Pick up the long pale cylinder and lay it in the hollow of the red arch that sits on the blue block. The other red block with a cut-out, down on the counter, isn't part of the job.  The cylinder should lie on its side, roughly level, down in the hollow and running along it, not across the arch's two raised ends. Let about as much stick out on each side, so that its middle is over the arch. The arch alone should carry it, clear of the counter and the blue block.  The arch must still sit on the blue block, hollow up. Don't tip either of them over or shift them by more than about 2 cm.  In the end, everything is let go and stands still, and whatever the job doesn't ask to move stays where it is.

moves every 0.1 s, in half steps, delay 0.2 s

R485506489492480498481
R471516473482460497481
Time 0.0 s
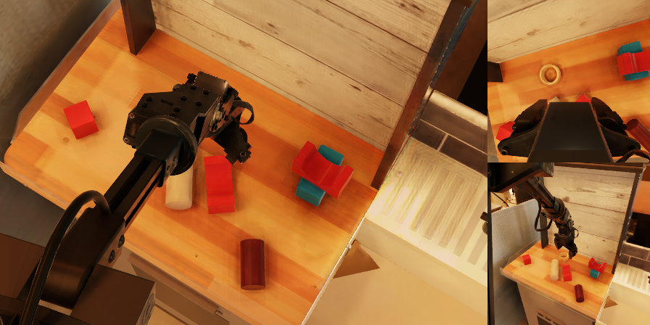C568 R495692335507595532429482568056

R466518466478454497489
R466520462476452497500
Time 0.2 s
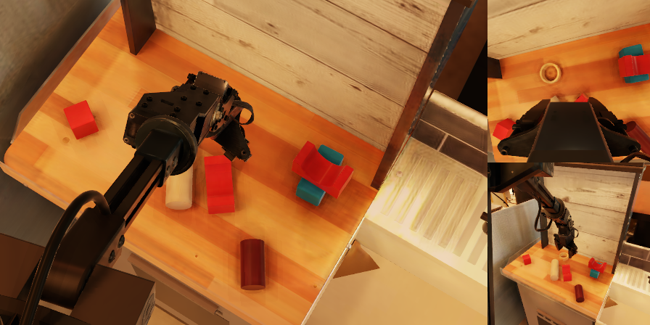C568 R494693334506595530424485563044

R468520464476450497500
R468522466478450497500
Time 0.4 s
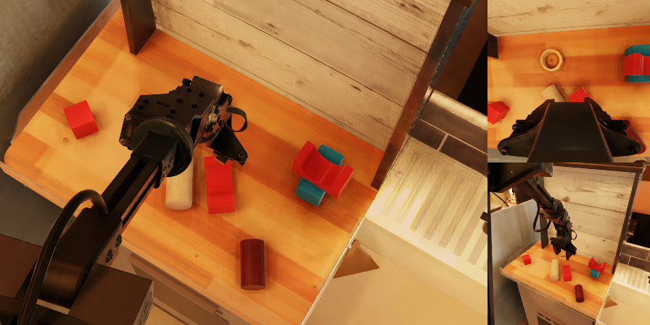C568 R492694331502597524414490550038

R470528466476450495500
R472530463476450495500
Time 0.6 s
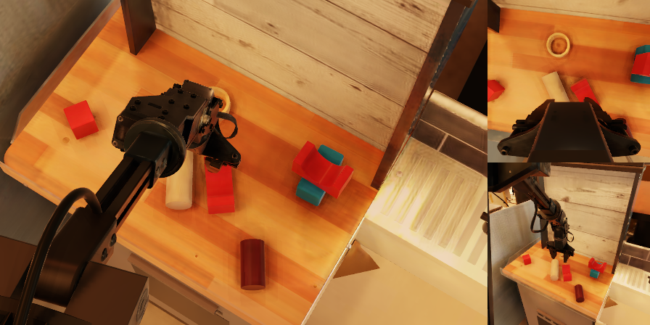C568 R488696328499599517405494532038

R482536469478458497500
R493536474482470497500
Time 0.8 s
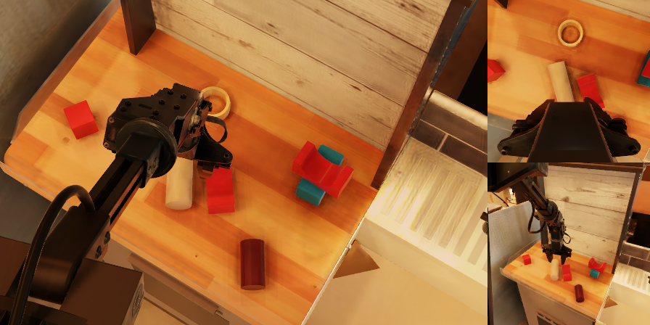C568 R486697326499599512402496520038

R499526482488484497500
R497514486492492498500
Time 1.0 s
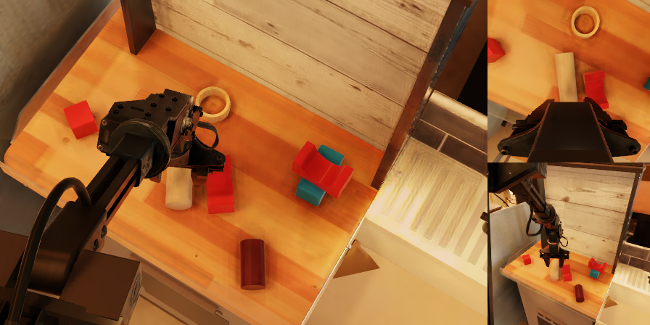C568 R485700325498600507400498508038

R499508488494494498500
R499506490496496498500
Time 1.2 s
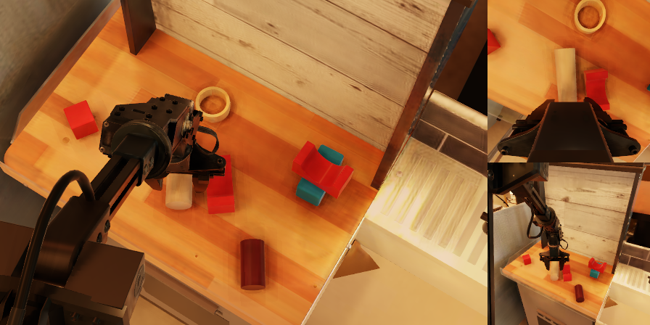C568 R485702324499600504400498504038

R499506490496496498500
R499506490
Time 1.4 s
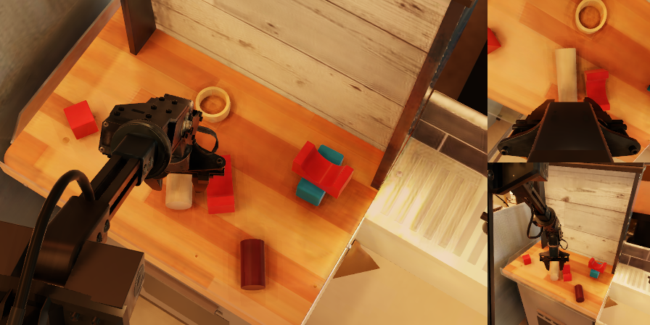C568 R485702324499600504400498504038

R499506490496496498500
R499506490496496498500
R500504492
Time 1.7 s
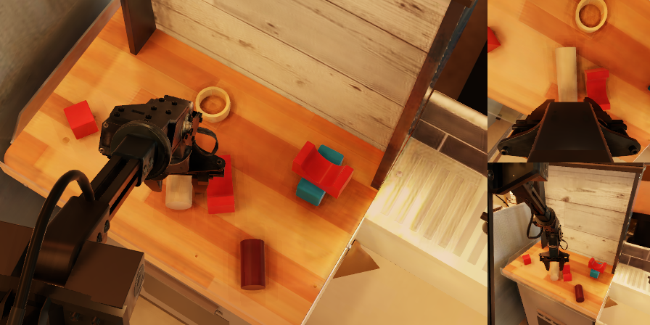C568 R485702323499600504400498504038

R500504492
R500506492
R500506492
R500504492
R500504492
R500506492496496498500
R500504492
R500506492496496498500
R500504492
R500506492496496498500
R494520492496492498500
R486532495496490498500
R490544493494490498500
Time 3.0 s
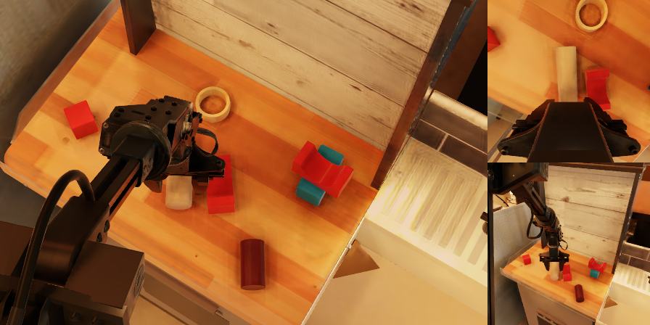C568 R485702323498600503400498504038

R495548490496490498500
R503542488496492498500
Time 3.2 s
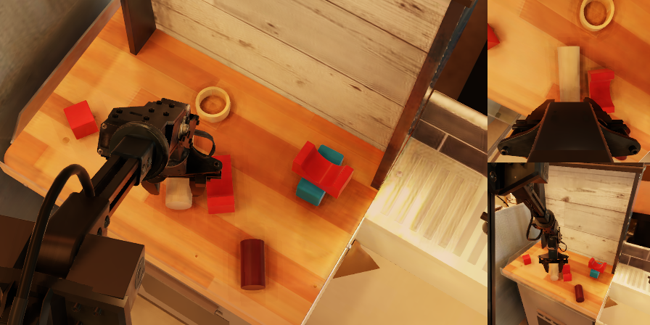C568 R483706324498600503400498501038

R505534488494494500500
R505522490496496500462
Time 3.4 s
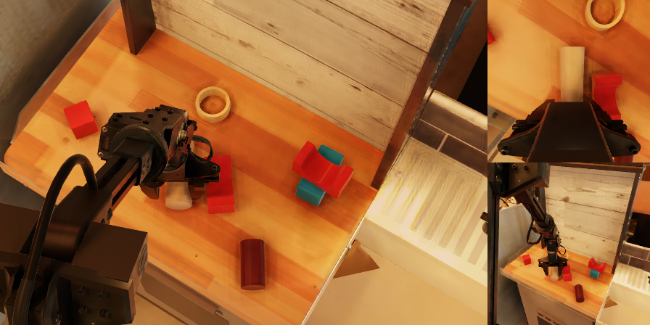C568 R483708324499600503400499499038

R506510492498500498462
R504506494498500498472
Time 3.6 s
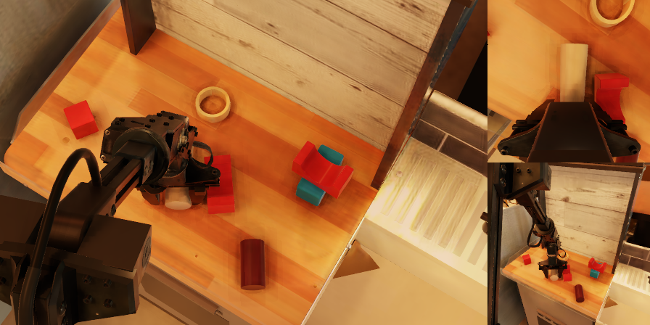C568 R483711323499600502400499497034

R504506494498500498472
R502506494498498498472
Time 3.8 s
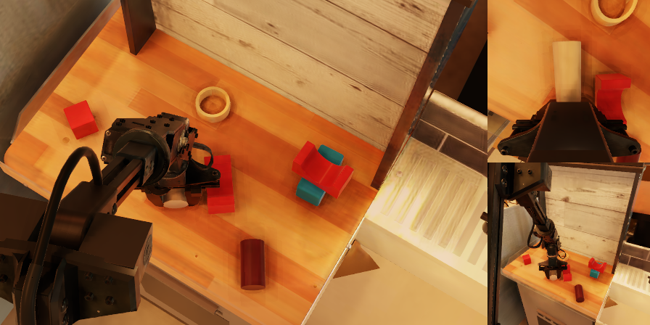C568 R483711323499600501400499497029

R502504494
R504506494
R504506492
R504506492
R502506494
R504506494
R504506494
R504506492
R504506492
R504506494
R504506494
R504506492
R504506494
R506480492
R508454494
R532428494498512498490
R556408495502526498490
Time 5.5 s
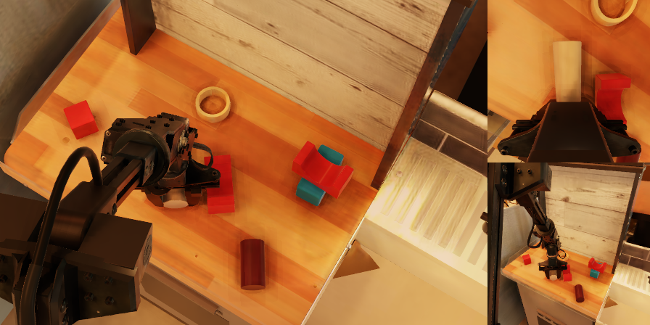C568 R483709322498600500400498496029

R586422498504542498490
R614442496504554498490
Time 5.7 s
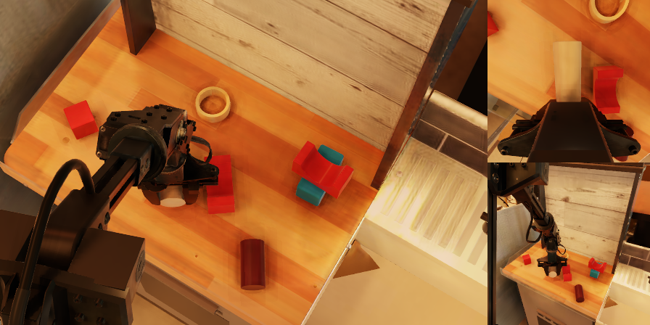C568 R484704322498600499400498499029

R624462494500558498490
R626474489500558498490
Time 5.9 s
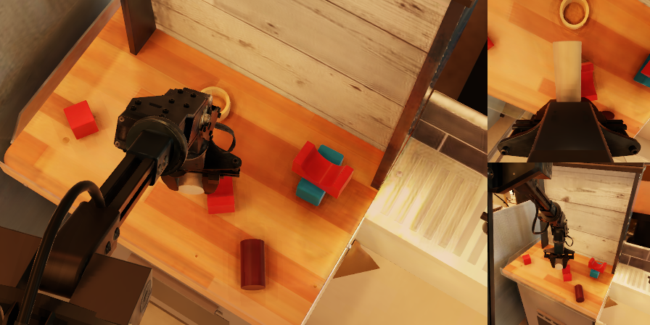C568 R491697322498600501401498514029

R612488488500550498490
R597504485496542500490
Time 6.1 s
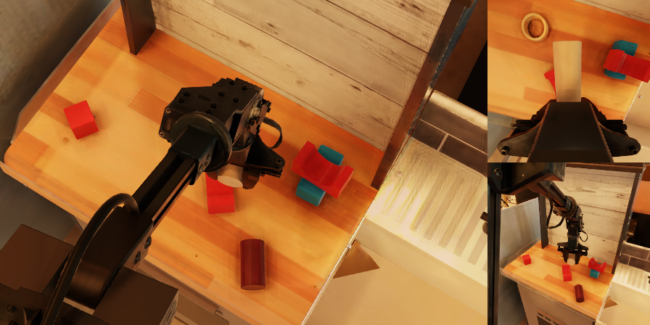C568 R505691323499600503407498537029

R563518487496524500490
R536524492496510500490
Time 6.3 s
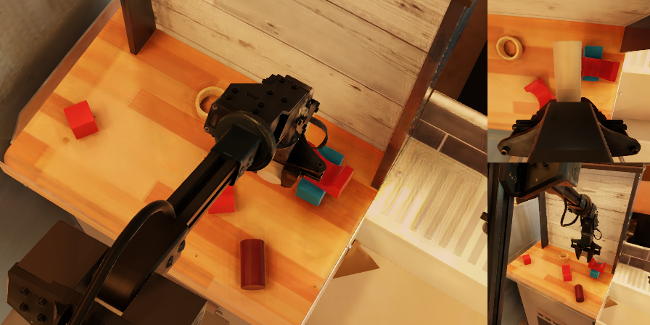C568 R512691323499600504412497547029

R516518493
R508508496
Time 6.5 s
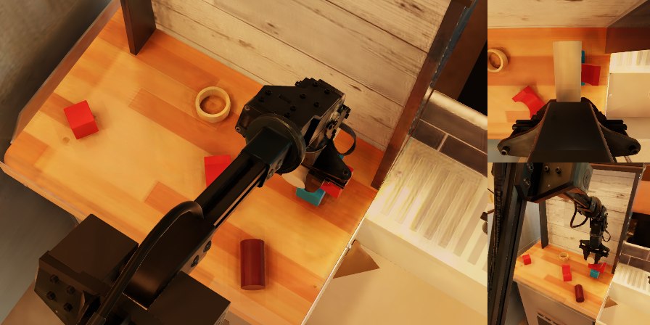C568 R517693322498600503415497553029

R508500494
R506502494
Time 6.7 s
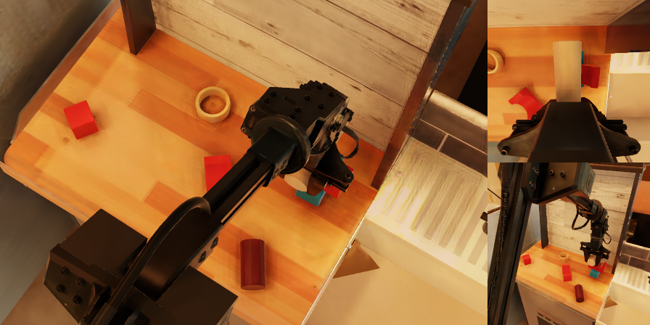C568 R517694322498600502415497553029

R508500496
R508500496
R508500494
R508500494
R508500494
R508502494
R508502494
R508500494
R506500494
R513510485498504498490
R523522477498506498490
R521530479498506498490
R511534483496506500490
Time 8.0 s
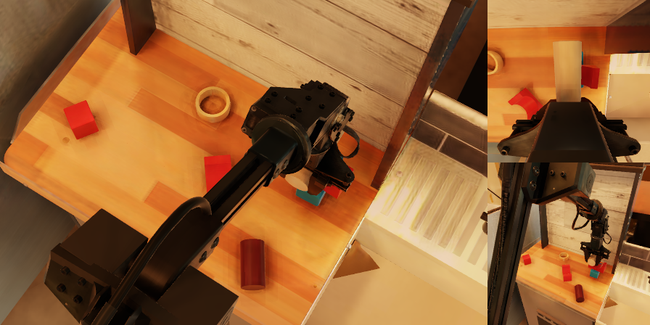C568 R518695322498600502416497554029

R503534490
R500530494
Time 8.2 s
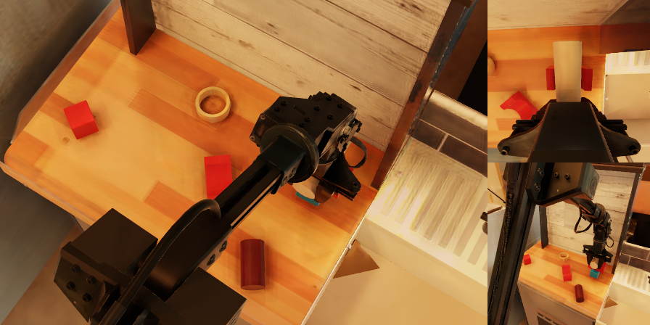C568 R520697321499600503417497556029

R500520494
R502508494
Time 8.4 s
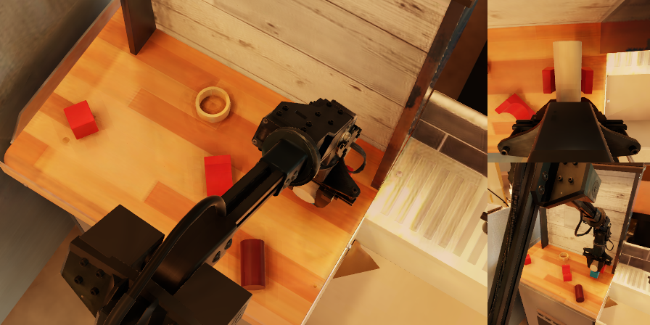C568 R520700321498600502417497556029

R502504494
R502502494
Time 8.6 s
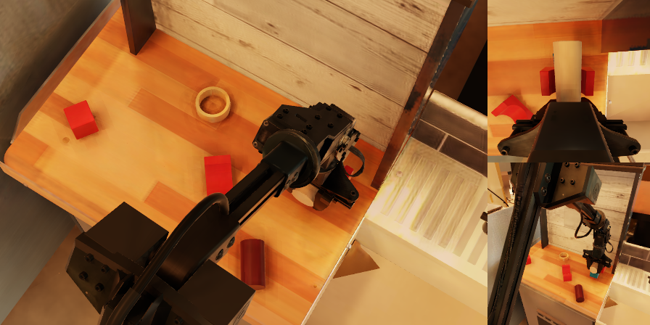C568 R520702321498600502418497557029

R502504494
R502504496
R502504494
R502502494
R502502494
R502502494
R502504496
R502502494
R504502496
R504504494
R502504494498500498517
R502502496500500498517
R502504494498500500515
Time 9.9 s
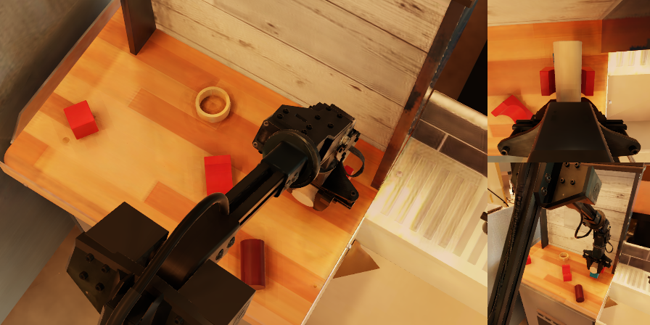C568 R520702321498600502418498557030

R502502494
R502502494
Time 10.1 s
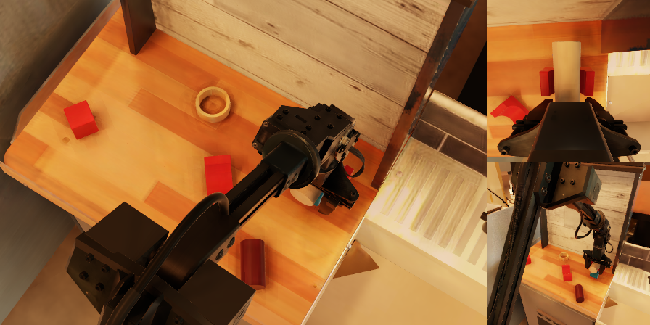C568 R520702321499600502418498557044

R502502496
R502502494
